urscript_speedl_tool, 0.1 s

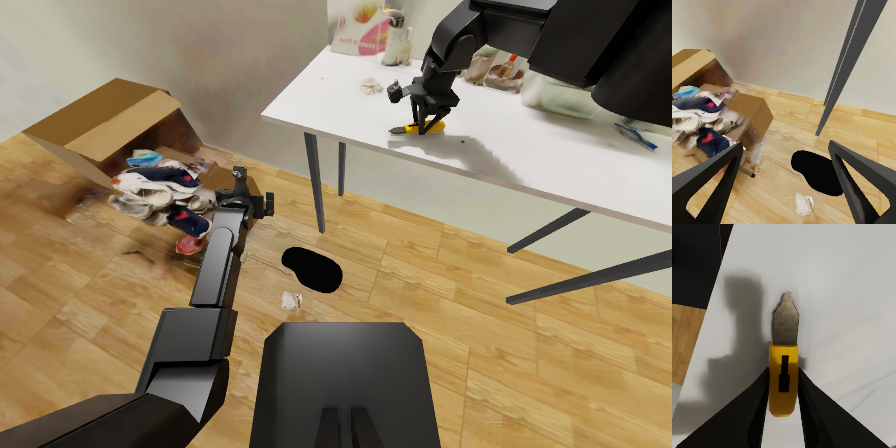R 209 337 474, -1 100 0, -18 -1 98, 29. L -252 506 392, -10 53 84, 99 15 2, 99. Base. Camera 351, 0 87 50, 100 0 0

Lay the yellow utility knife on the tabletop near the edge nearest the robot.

speedl(in_tool([0.013, 0.002, 0.002, -0.01, 0.01, -0.03]), a=5) # right
rq_move(218) # right
speedl(in_tool([0.000, 0.000, 0.000, 0.00, 0.00, 0.00]), a=5) # left
rq_move(2) # left
set_base([0.000, 0.000, 0.00])
